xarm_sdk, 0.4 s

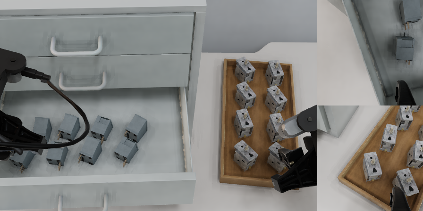R 392 -223 127, 67 25 -70, 42 -90 8, 39. L 355 199 211, 31 -2 -95, -28 -96 -7, 31. Camera -1 -3 765, 60 -1 -80, -1 -100 1
right.set_servo_cartesian([391.9, -223.4, 127.0, 173.3, -45.3, 29.7])
right.set_gripper_position(328)
left.set_servo_cartesian([354.6, 198.8, 210.9, -175.8, -17.6, -17.3])
left.set_gripper_position(262)

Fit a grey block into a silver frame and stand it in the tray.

right.set_servo_cartesian([397.4, -199.6, 109.2, 178.1, -47.9, 30.9])
right.set_gripper_position(326)
left.set_servo_cartesian([362.6, 194.5, 190.7, -175.8, -16.5, -17.3])
left.set_gripper_position(259)
